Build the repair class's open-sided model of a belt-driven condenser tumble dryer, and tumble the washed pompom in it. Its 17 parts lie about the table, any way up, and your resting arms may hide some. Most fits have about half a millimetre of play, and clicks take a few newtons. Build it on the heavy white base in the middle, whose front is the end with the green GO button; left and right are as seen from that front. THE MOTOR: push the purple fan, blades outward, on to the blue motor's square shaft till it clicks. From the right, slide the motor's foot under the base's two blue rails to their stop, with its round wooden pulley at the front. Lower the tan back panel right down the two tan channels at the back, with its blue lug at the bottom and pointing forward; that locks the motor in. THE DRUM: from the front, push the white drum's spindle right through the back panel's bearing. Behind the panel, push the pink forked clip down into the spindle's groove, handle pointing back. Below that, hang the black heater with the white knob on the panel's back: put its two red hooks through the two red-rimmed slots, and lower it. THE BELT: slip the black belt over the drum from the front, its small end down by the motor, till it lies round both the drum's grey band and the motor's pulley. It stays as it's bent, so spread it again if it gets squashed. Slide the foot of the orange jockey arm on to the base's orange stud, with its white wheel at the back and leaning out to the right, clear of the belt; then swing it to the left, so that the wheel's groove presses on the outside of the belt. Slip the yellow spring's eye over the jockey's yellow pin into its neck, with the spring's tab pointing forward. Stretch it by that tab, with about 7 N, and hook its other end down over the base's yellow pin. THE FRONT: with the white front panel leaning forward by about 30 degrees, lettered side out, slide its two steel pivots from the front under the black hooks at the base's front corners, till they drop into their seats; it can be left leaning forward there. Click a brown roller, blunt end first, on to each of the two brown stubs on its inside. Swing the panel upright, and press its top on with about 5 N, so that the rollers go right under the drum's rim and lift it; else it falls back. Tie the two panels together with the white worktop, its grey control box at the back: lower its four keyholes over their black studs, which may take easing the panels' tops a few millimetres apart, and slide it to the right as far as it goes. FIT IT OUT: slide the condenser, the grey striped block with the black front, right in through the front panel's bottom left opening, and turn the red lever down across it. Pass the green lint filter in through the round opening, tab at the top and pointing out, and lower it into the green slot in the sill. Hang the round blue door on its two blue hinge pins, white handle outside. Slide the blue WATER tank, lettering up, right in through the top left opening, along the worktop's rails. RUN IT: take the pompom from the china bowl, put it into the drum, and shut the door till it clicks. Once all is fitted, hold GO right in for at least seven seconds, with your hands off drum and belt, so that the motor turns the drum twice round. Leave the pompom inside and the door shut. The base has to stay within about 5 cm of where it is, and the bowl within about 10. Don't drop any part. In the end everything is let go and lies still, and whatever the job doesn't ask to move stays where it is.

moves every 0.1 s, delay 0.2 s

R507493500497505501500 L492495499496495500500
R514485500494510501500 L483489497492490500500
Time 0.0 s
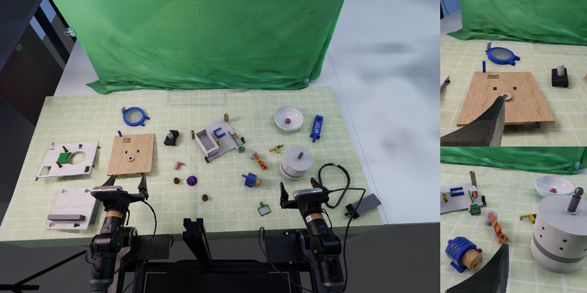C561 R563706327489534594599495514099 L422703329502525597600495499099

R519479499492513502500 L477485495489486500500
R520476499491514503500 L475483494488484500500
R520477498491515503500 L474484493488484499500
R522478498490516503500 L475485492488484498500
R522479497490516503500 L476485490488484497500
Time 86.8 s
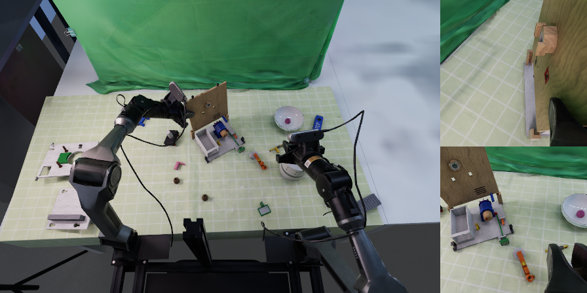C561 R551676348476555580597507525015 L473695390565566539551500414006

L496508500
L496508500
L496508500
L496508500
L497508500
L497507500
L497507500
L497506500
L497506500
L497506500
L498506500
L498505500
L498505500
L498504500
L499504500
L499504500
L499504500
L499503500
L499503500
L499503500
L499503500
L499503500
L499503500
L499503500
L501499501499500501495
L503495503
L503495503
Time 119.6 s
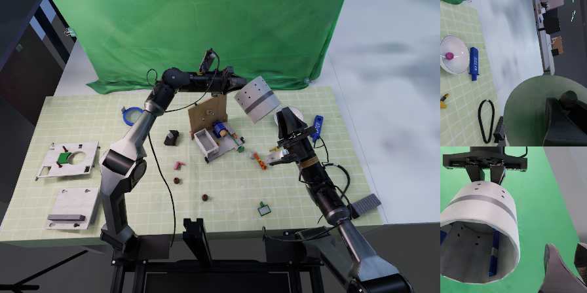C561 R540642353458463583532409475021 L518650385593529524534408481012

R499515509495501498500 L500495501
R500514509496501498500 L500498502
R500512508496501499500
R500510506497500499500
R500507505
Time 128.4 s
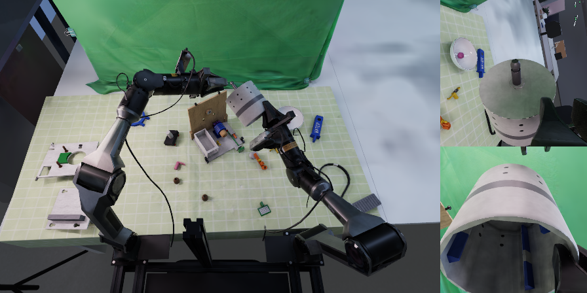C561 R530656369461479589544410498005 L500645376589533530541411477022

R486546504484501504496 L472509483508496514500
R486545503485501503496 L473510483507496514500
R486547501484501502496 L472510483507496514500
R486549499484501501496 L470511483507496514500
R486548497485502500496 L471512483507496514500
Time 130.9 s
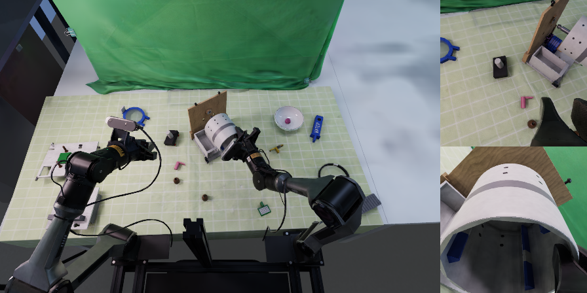C561 R513695373466518592551421534005 L445668341530570565594491467022

L494500500503499502500
L494499500503499502500
L495499501503499501500
L497498502
L499498503
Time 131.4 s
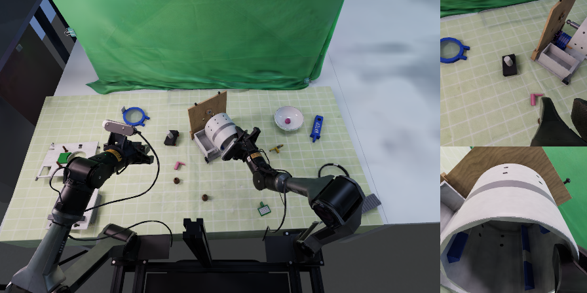C561 R513695373466518592551421534005 L442669339526570567594496467022

L500497503
L500497503
L500497504
L501497503
L500498502
L500498501
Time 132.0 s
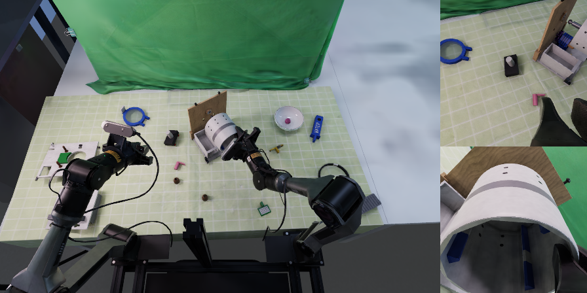C561 R513695373466518592551421534005 L441669340526569568594496467022

hold
hold
R500499500501501501496
R500498501
R498498503
R497499504
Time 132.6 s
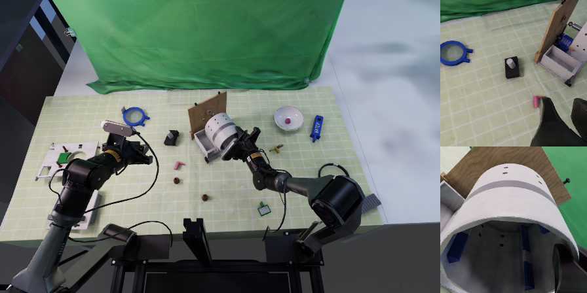C561 R513695374466517593551421533005 L441669340526569568595497468022

R496499506
R496498507
R497498506
R498499503
hold
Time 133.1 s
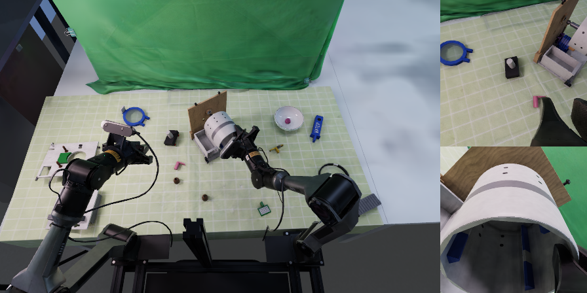C561 R512695376467517593551421533005 L441669340526569568595496468022

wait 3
R498499500
R498499500501500500496
R497500501
R497500503
R497498504
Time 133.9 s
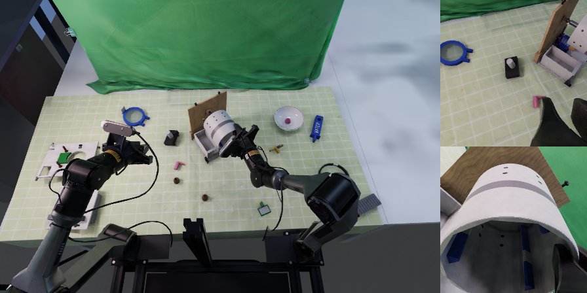C561 R512695376467517593551421533005 L441669340526569568595496468022

R497497505
R497498505
R497499505
R499500503
hold
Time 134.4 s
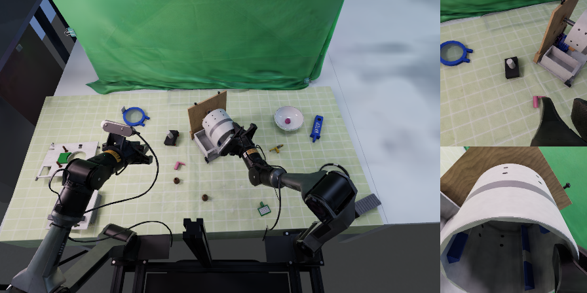C561 R510694378467516593552421532005 L441669340526568568595496468022

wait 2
R499500503
R498499505499500500496
R495499507
R494499509
R494499510
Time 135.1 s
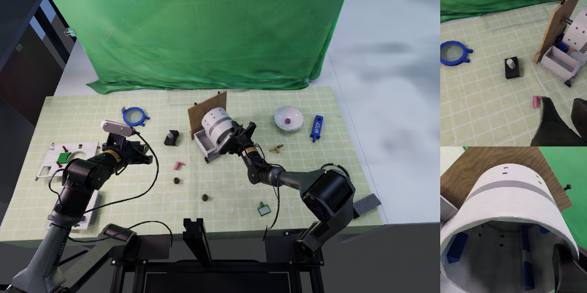C561 R509694380467516593552421533005 L441669340526568568595496468022

R494500509
R495500506
R496500506
R496499506
R495499506
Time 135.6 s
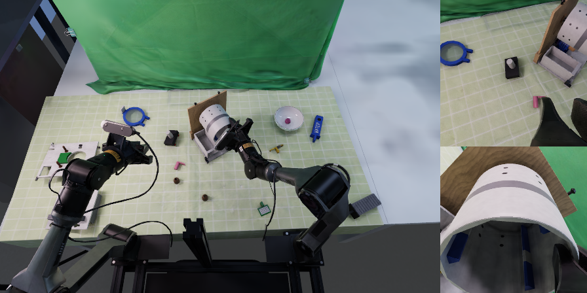C561 R507694383467516593552421533005 L441669340526568568595496468022

R495500506
R497500504
R498500502
R498500501
R499500501
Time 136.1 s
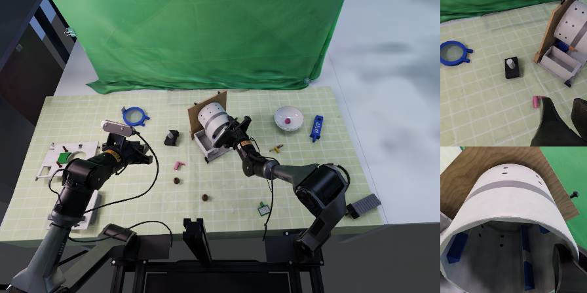C561 R506694385467516593552421533005 L441669340526568568595496468022

hold
R498500501
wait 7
R499500501500500500514
R499500501500500500514
R499501501500500499510
R501505498
R501505498
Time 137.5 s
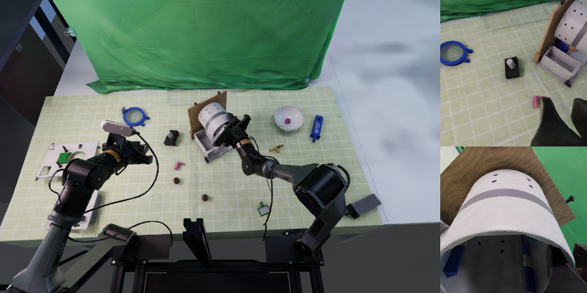C561 R505693386467515593553421532017 L441669340526568568595496468022

R501505498
R501505498
R501504498
R501504498
R501503499
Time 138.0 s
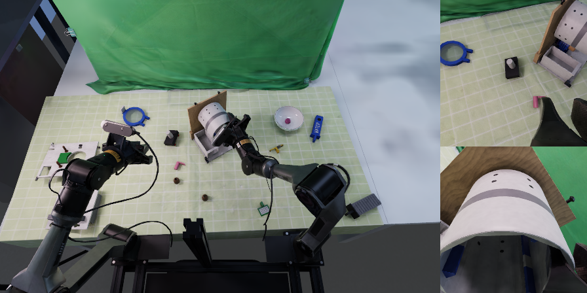C561 R505693386467515593552421531017 L441669340526568568595496468022

R500502499
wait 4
R502501497 L502508505498499501500
R504501494 L503515510496499501500
R506500491 L506526515493498502506
R508496488 L510538519491499502506
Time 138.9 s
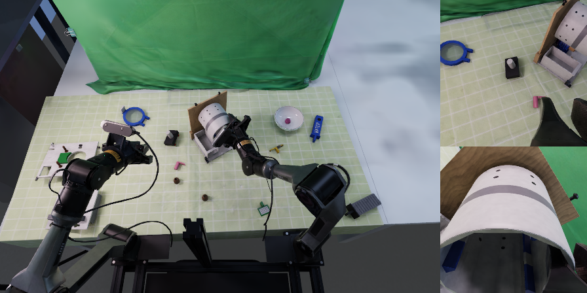C561 R506695385467517593551420533017 L441669341525569568595497469022

R508493486 L511544521489499503500
R509492486502500503500 L511546519490499504505
R509493486501500503500 L512546516490500504505
R509493486501500503500 L512547514490500504500
R508489487498499507500 L512547511490500504500
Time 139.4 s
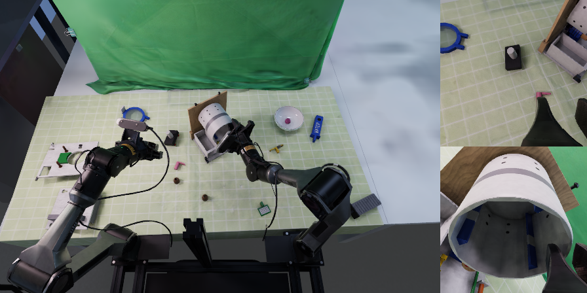C561 R510696380468518593551420533017 L445684348521578559596496471032

R509486489496499511500 L512548508491501504500
R509484490493498513500 L511548506491501504500
R509486491492498513500 L511548503491501505500
R509487492491498513500 L511549500491501505500
R509488492491498512500 L511549498491502505500
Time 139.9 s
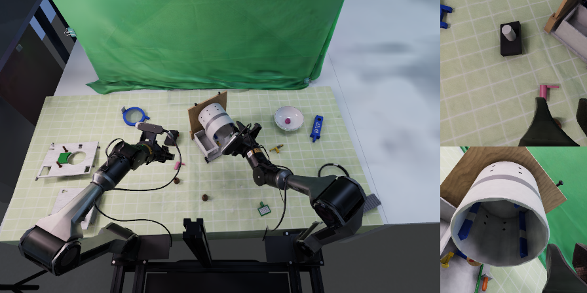C561 R513691375465519592560429538017 L449702352516586548596497472032

R510488492490498512500 L510549495491502505500
R511488492490499512500 L509549493491503505500
R511488491490499512500 L508549491491503506500
R507491494493499508500 L505534492494502504500
R511489491490500509500 L503519494497501502500
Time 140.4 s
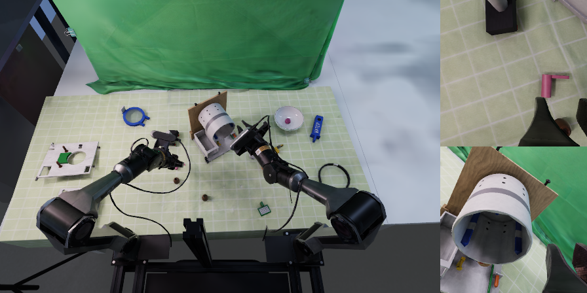C561 R518687372460525588570446547017 L453721351511592536595500470032

R516486489487501512500 L501509496
R523482485484503514500 L500506497
R526480483483505515500 L499507496
R528481480483507514500 L499507496
R529482478484507514500 L500505497
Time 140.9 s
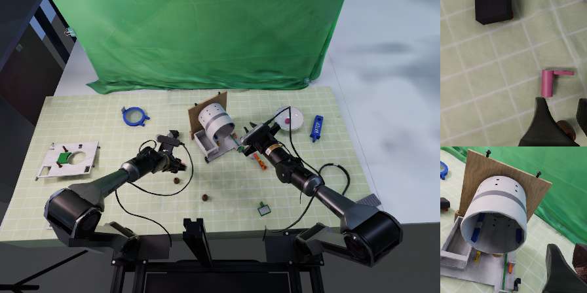C561 R524683367458535584579468553017 L454724350510593535595501470032

R532485476486509512500 L500503498
R534487476487511511500
R524490483491508508500
R524492484492509507500
R524492484493509505500
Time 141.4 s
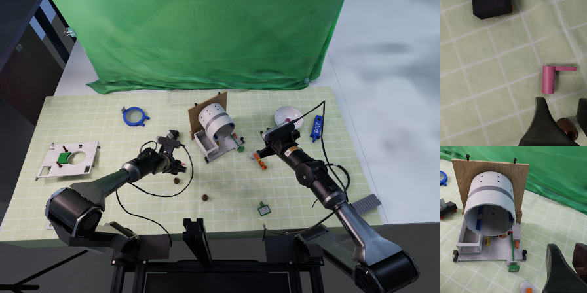C561 R537678358463546581589493545017 L454726349510594534595501469032

R523492483493510505500
R516493489496507503500
R514493491497507502500
R514493491498506502500
R514493491497506502500
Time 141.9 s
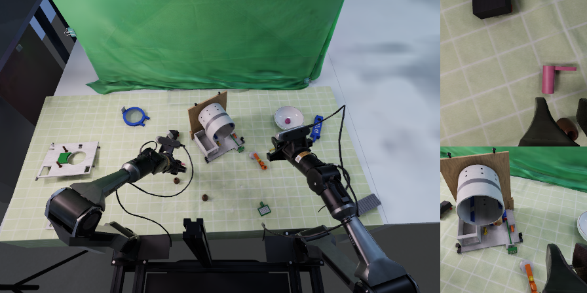C561 R544678353469552580593502536017 L454726349510594534595501469032

R512493492498505502500
R510493493498505502500
R509493494499505502500
R510493494499505501500
R510493494499505501500
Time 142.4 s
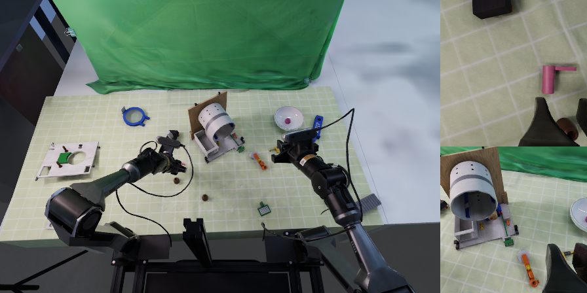C561 R548678349472555579595506529017 L454726349510594534595501469032

R508493496500503501500
R506493498
R504493499
R502493499
R501493499
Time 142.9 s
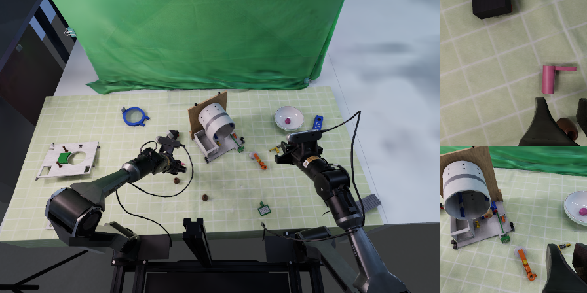C561 R550678348475556579596508525017 L454726349510594534595501469032

R501493500
R501495500
R501497500
hold
hold
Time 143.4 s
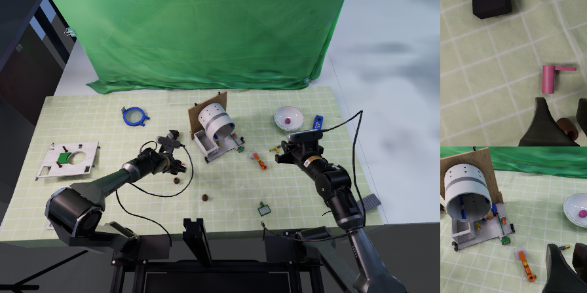C561 R550676348475555580596507525017 L454726349510594534595501469032

hold
hold
L501508503
L501515506500501501500
L501513505
L500513506
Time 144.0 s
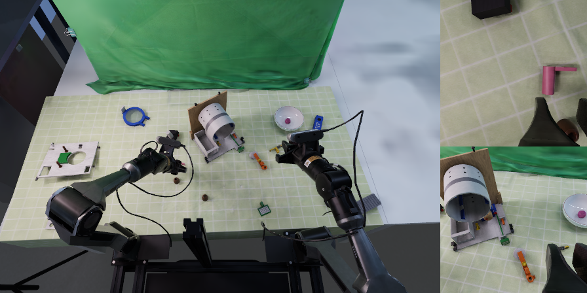C561 R551676348475555580597507525017 L454728350510594534595502468032

L500512506
L500512506500500500500
L499509505
L499508504
L499508504
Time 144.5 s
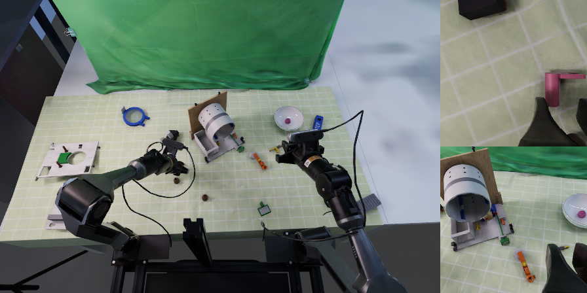C561 R551676348475555580597507525017 L455733352510594533594503466032

L499508504
L498508505
L498506504
L498504503
L498502502
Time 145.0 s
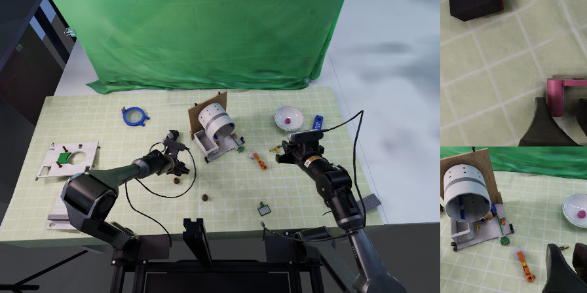C561 R551676348475555580597507525017 L456736353510594533594503465032

L497501501
L497500501
L497500501
L498500501
hold
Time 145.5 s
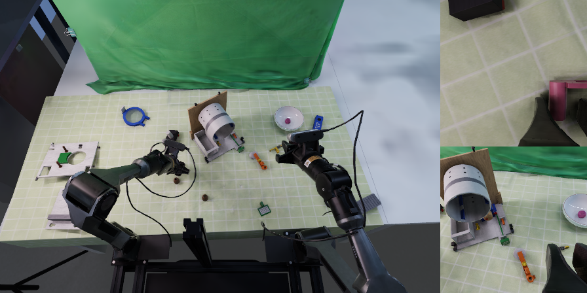C561 R551676348475555580597507525017 L455737353509594533594503466032

hold
hold
hold
L500500500501500499474
L500500500500500499474
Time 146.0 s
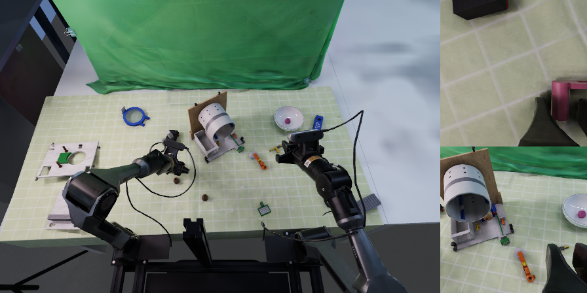C561 R551676348475555580597507525017 L455737353509594533594503466032

L500499500500500500488
L500499500500500500494
L500499500500500500494
L500499499500500500494
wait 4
R495504500497499500500 L500496500
R491507501495498501500 L500493499
R482515501489495503506 L500485500
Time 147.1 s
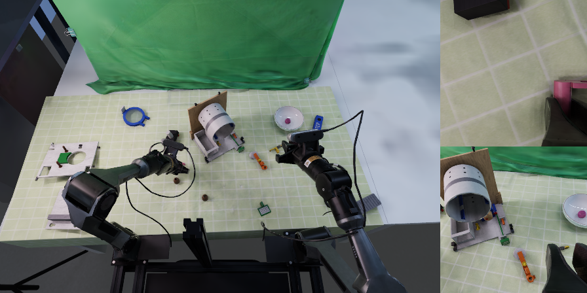C561 R551676348475555580596507525017 L455736353510594534594502467013

R475522501484492504506 L501477501
R469529500479490505507 L507472506506504499490
R465530498478488505505 L512471510511508498490
R464528496479488506506 L519475513515512496490
R464526495480487506505 L524477515518516496490
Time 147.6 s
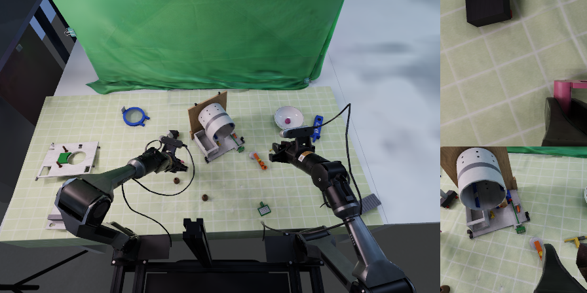C561 R542682348465567565593518532026 L455729353511592537594503465013

R463524493480487507506 L529479511518518495490
R462523491480487507500 L531481506517519494490
R462521489480487507500 L533482501516519493490
R462519488481487508500 L534482498516520493490
R462517487481486509500 L536479496517520492490
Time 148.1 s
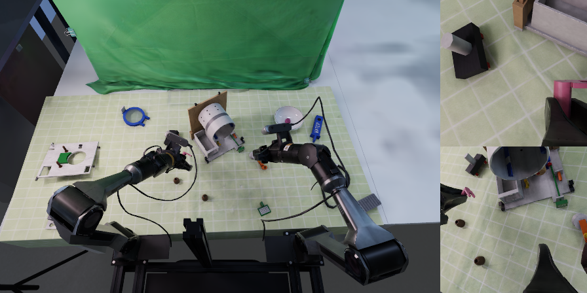C561 R528691346449577538585536539034 L464721357526581552585507447013

R461515486481486509500 L537476495518520491490
R461513486481486510500 L537479488516521490490
R462511485481486510500 L536482481514522491490
R464509485483487511500 L534486474511522491490
R468507486485489510500 L531488473508520491490
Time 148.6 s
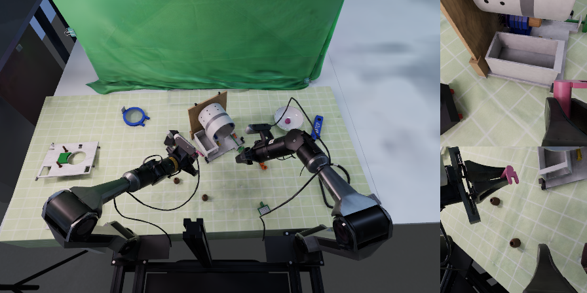C561 R513696343435575510572557541034 L477715354549565558568512428013

R473505487487490509500 L527489475506517491490
R483503491491493505500 L522490478504514492490
R491503493495496503500 L518491481503511493490
R495503494497497501500 L515493483502509494490
R497503495498498500500 L513494486501508495490
